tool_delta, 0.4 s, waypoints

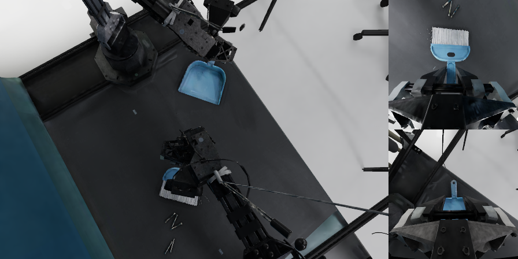R 60 672 385, 17 88 45, 93 1 -36, 51. L -24 701 25, -14 96 -24, -98 -9 19, 23. Camera 792, 0 98 18, 100 0 0

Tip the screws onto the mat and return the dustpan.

R500500500500500500501 L533499524502484499477
